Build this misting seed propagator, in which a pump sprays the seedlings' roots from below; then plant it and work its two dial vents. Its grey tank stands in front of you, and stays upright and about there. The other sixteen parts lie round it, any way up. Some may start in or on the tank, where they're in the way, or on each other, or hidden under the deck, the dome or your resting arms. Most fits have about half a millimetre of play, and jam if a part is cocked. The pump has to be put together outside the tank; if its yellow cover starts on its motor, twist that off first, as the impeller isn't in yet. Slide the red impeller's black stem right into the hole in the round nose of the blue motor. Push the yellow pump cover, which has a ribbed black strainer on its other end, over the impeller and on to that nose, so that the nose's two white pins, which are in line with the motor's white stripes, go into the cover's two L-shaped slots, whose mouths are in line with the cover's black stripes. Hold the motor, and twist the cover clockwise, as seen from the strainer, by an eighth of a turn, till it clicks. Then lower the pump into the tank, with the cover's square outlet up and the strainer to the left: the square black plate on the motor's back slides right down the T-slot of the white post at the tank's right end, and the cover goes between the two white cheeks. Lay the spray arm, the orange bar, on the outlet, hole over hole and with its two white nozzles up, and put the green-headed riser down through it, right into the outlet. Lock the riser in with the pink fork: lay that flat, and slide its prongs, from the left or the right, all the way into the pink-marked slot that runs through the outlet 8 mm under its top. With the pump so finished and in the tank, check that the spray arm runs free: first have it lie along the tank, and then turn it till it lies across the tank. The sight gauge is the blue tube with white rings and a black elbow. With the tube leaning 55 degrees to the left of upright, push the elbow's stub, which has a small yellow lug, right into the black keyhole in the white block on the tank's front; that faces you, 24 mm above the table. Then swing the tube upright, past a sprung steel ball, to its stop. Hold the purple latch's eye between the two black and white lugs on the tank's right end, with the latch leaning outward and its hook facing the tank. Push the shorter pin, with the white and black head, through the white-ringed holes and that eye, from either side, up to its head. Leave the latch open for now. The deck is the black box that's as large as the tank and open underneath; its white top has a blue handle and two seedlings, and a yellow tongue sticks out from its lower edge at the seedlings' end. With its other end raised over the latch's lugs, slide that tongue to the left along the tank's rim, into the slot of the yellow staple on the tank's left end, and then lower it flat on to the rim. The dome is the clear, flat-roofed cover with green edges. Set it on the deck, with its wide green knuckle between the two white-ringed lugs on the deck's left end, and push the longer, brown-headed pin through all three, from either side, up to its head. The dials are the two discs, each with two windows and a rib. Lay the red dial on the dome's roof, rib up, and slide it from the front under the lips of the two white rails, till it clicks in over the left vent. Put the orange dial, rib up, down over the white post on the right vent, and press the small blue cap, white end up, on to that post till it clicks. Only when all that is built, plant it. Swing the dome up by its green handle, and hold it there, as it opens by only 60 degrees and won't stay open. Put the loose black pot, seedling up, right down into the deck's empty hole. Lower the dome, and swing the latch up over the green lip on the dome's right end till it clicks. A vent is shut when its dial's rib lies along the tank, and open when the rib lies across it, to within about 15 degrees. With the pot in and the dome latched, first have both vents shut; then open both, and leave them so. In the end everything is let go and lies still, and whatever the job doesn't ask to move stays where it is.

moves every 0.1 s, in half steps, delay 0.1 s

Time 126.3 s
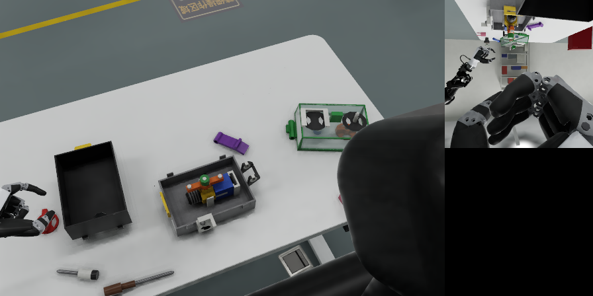C556 R577708392473505596499600495029e646632327 L421680343581528551447500585039e430650236

R500512494473514519500
R500512494470514520500
R500512494472514521500
R502512494472514521500
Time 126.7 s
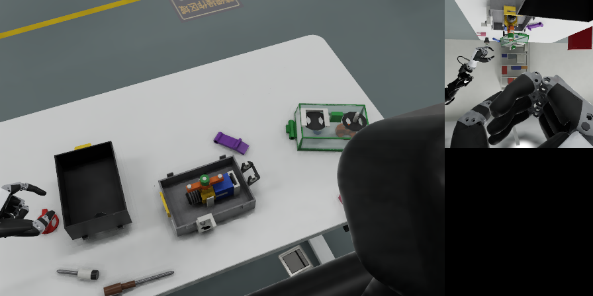C556 R576710391482521596483595475028e646632327 L420680343581528551447500585039e430650236

R502514492472514521500
R502514492472514521500
R501514492472514521500
R501514492472514521500
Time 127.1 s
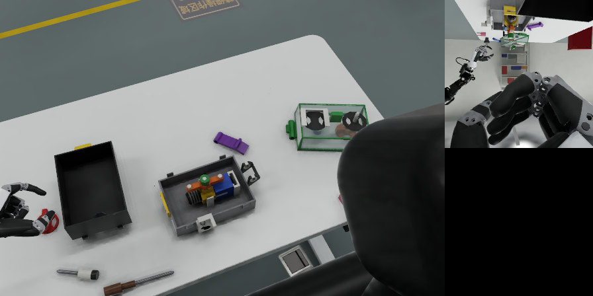C556 R577713389487539591466585459028e646632327 L420680343581528551447500585039e430650236

R501514492472514522500
R502514492472516522500
R503510497486510512500
R501508496488506511500e502514494
